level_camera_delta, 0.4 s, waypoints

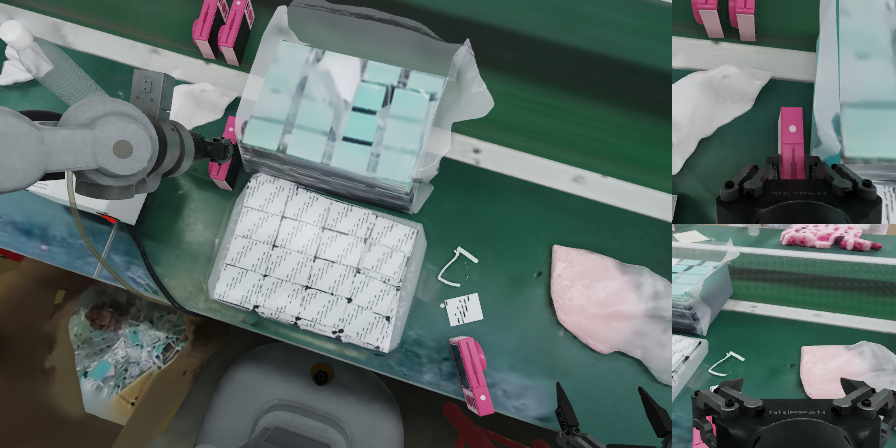R 333 587 -79, 4 58 81, 100 1 -6, 102. L -193 697 293, 18 91 37, 97 -10 -23, 25. Camera 755, -1 98 22, 100 1 0

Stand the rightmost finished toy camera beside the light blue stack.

L496425511500500500484
